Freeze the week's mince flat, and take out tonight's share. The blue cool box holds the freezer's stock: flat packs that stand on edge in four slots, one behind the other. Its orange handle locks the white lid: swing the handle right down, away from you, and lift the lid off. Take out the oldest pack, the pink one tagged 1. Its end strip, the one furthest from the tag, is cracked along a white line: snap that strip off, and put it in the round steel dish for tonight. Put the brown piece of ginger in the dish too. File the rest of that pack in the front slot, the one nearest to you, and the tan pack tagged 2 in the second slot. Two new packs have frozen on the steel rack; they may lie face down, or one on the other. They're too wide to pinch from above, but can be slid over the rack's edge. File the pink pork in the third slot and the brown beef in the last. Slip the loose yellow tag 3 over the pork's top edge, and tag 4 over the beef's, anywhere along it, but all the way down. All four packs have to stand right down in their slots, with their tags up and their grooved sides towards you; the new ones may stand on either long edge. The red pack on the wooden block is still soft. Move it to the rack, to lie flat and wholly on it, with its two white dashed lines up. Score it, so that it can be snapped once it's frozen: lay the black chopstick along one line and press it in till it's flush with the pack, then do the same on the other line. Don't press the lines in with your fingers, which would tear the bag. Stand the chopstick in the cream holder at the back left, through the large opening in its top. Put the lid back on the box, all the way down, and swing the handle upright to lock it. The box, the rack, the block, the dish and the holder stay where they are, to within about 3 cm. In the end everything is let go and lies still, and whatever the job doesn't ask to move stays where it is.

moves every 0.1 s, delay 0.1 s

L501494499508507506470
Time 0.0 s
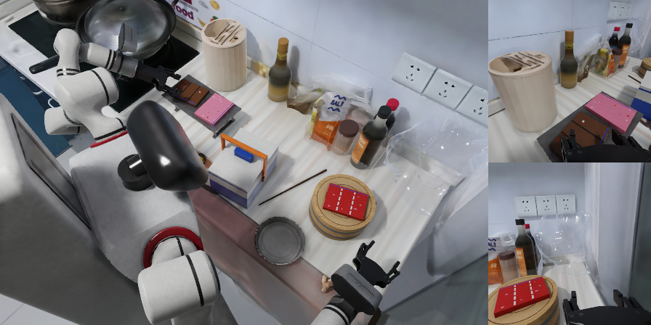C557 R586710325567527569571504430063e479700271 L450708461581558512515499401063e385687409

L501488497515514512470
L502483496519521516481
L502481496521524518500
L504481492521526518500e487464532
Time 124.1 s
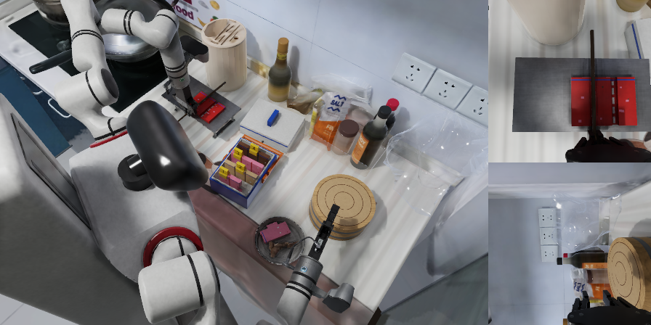C557 R559703350547500588500600500027e494675238 L457720442503600504577500437014e403638450

hold
hold
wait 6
L502494502
L504488505
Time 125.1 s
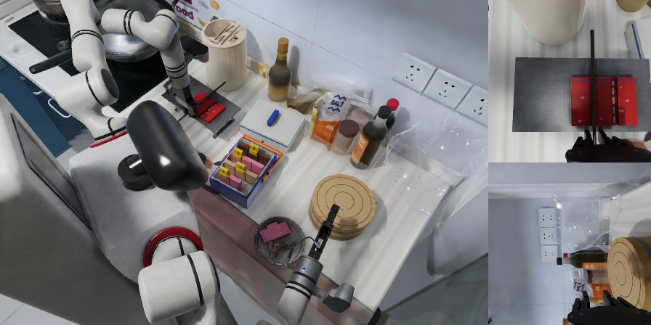C557 R559703350547500588500600500027e494675238 L458719442503600504577500437016e403637450

L505487506
L503490504
L509495511502500498484
L515499519504500497484
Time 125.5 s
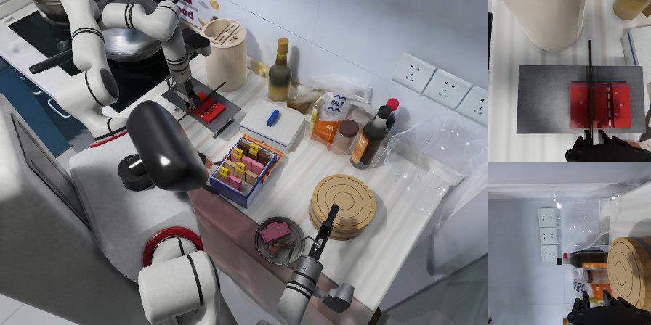C557 R559703350547500588500600500027e494675238 L460715445504600505577500436007e405636451

L518502521504500497493
L517504519504500497500
L510508511502500497500
L504511504
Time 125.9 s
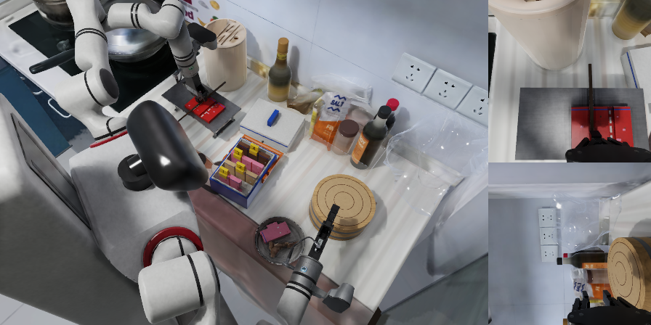C557 R559703350547500588500600500027e494675238 L467717453509599511577500436000e407637451

L499510501
L500507500
L499506499
L499507499
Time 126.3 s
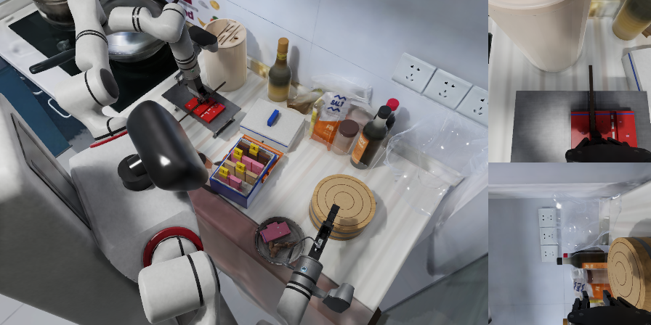C557 R559703350547500588500600500027e494675238 L467720453509599511577500436000e406639451

L499505499
L499503499
L499503499
L499503499
L499503499
L499503499
L498503499
L498503499
L498503499
L498503499
L498503499
L498503499
L498503499
L498503499
L498503499
L498495499
L498487499
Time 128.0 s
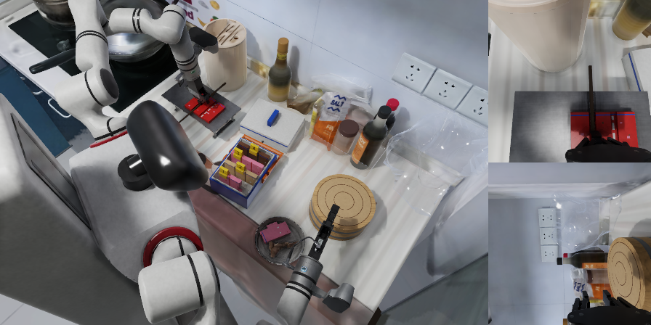C557 R559703350547500588500600500027e494675238 L467720453509599511577500436000e406639451

L490488489499500502519
L482495479498500503519
L476499473496500504515
L475498473496500503500
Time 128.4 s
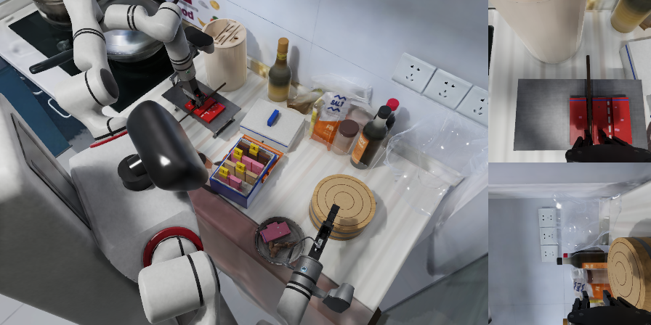C557 R559703350547500588500600500027e494675238 L461716445506600507577500437018e404636451

L479503477497500503500
L483508482498500503500
L491513491
L497517497e498517499
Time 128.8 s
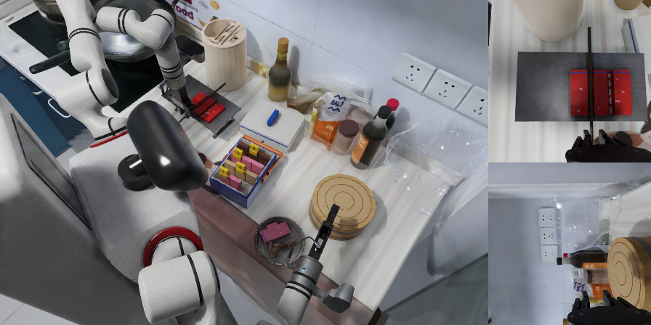C557 R559703350547500588500600500027e494675238 L455719438503600504577501436018e401637450

L500511499e499514500
L499504499
L499500500500499500482
L499500500500499500482
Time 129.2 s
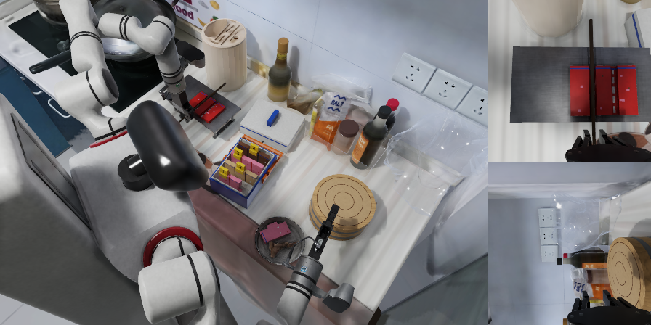C557 R559703350547500588500600500027e494675238 L455722438503600504577500437009e401640450

L499500500500500500492
hold
hold
hold
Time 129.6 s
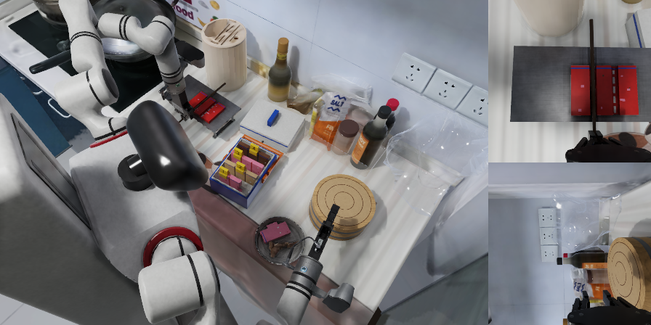C557 R559703350547500588500600500027e494675238 L455722438503600504577500437004e401638449

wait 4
L500486500
L500472500
L498461505502504500497
L495456508505508501497
L492451512508511502497
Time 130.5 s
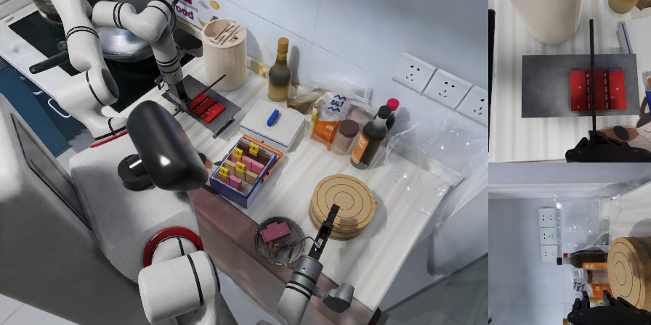C557 R559703350547500588500600500027e494675238 L453707439503600507574503432004e400629448

L490447514509514502497
L494446517511517503497e503472493
L497446518513520505497e509471493
L509449518516525507497
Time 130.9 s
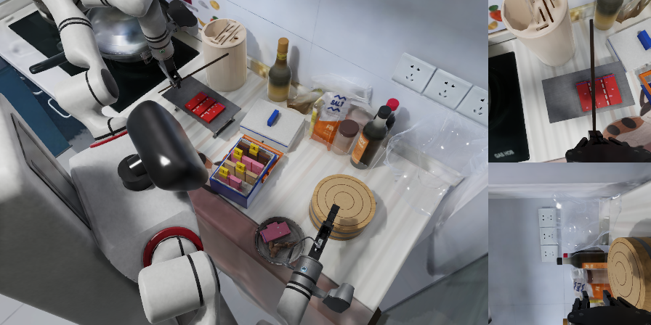C557 R559703350547500588500600500027e494675238 L451685446502598522553518417004e403616446

L516453519518527509497
L524458519519528510497
L528463518520528511497e541483497
L532466516519528514497e549490498
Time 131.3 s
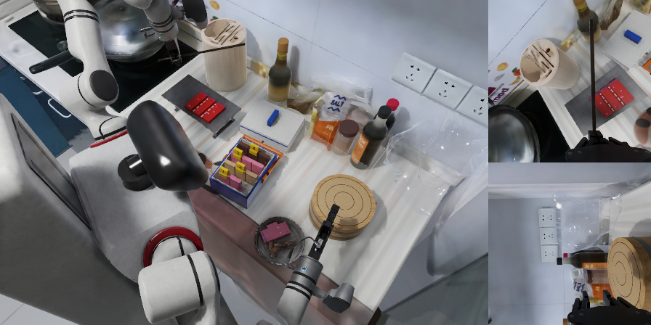C557 R559703350547500588500600500027e494675238 L458669454499589547512546412004e416606443

L532466516518527515497
L531467515518525518497
L529468516518523520497
L529469518518522522497
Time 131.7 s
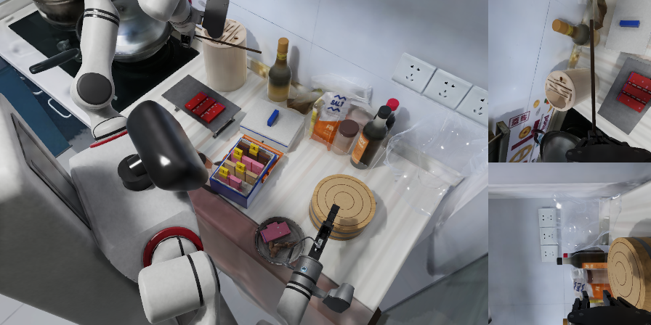C557 R559703350547500588500600500027e494675238 L469656461499573568465563431004e433603441

L527469520518520522497
L523471526518518523497
L519473531518517525497
L511479541517515525497e498494496
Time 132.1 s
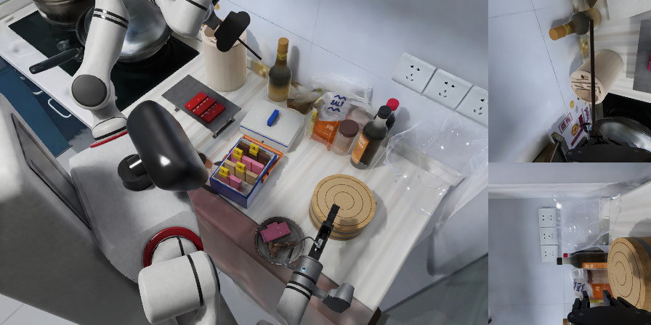C557 R559703350547500588500600500027e494675238 L478644473497552585426556463004e440600437

L506482548517513525497e487493500
L497486554515510522497
L492492555513508520497
L487495557512505519497
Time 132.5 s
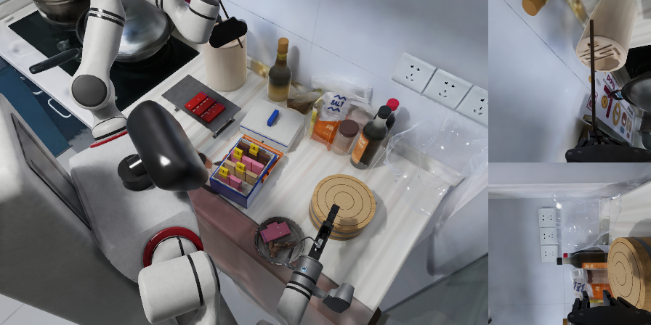C557 R559703350547500588500600500027e494675238 L478638494498532595406532487004e436600438

L488497557511504518497
L488502554508502513497
L487506551505501509497
L490506539503501506497e486516512
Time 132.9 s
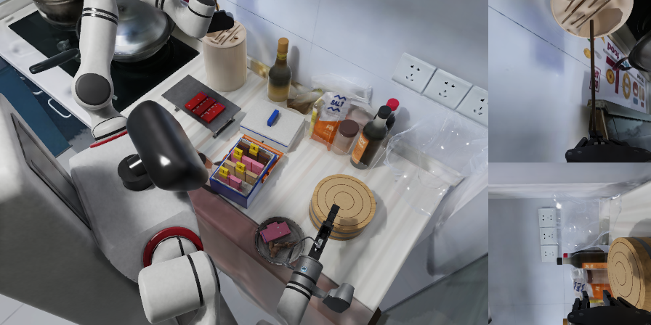C557 R559703350547500588500600500027e494675238 L474639516497520598401513495004e429603442

L492505529502500504497e489516511
L495505515
L498503504
hold
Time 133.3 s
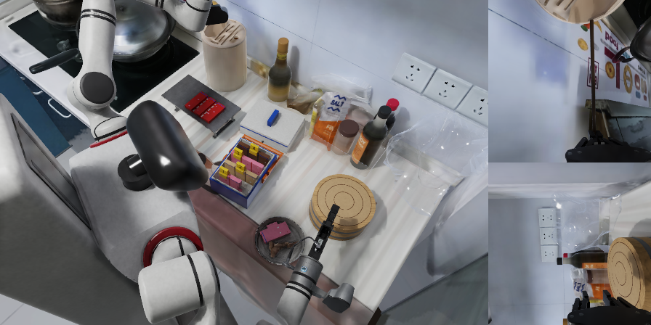C557 R559703350547500588500600500027e494675238 L472640524496518598401510495004e426607444

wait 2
L502513499
L502525498499501499497
L501534497
L501533498499500500497
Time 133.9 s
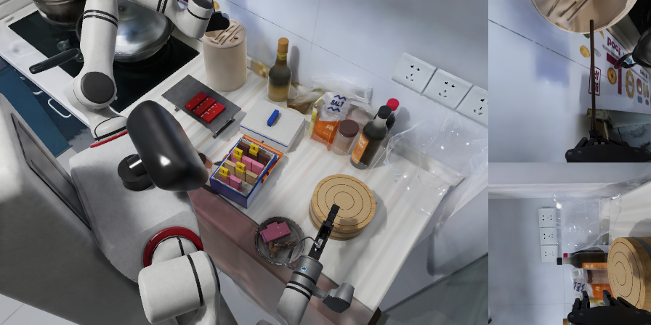C557 R559703350547500588500600500027e494675238 L473646523498518598401511496004e428609446

L502540498498500499497e507527511
L501544498e506532511
L499548497498500499497
L501547497498500499497
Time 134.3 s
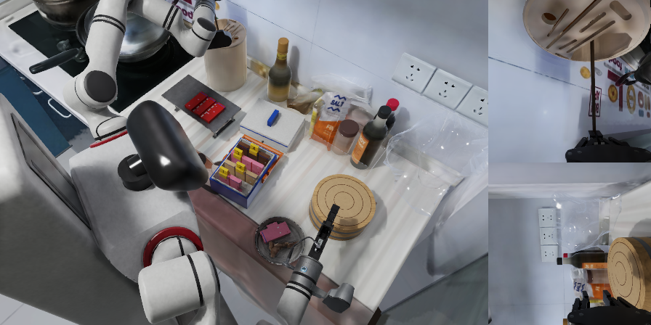C557 R559703350547500588500600500027e494675238 L474665522499521598401514496004e431620449

L501538498498500500497
L500532499
L499523500499500499497e499520503
L499521500e497518503
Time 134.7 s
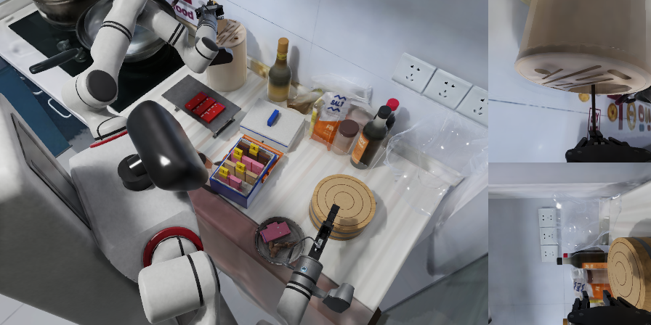C557 R559703350547500588500600500027e494675238 L474678521499523597401515496004e433629451

L498518502499500499497
L498518502498500499497
L498510501
L499503500
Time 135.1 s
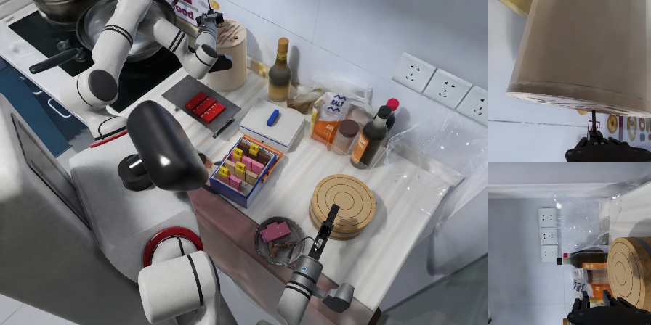C557 R559703350547500588500600500027e494675238 L473684522499525597401516495004e433633452

L500500500500500500525
L500500500500500500525
L500500500500500500519
hold
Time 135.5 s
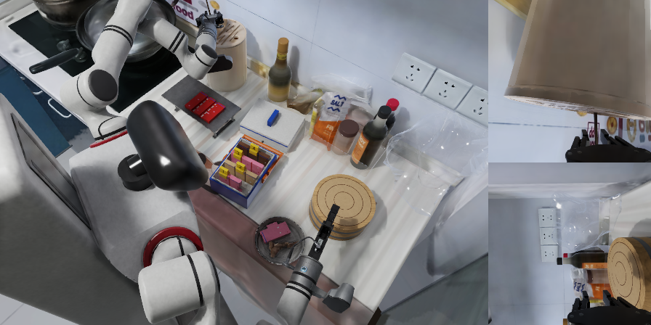C557 R559703350547500588500600500027e494675238 L474684522499525597401516495027e433633452

hold
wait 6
L500496485
L500492470
L505492460497499493500
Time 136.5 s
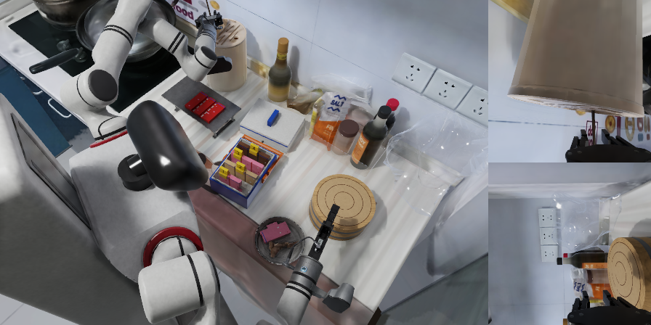C557 R559703350547500588500600500027e494675238 L473683516499525597401516495027e434633451

L508493456494497487500
L513496451489493477505
L516499448485490470505
L519502449484488469500
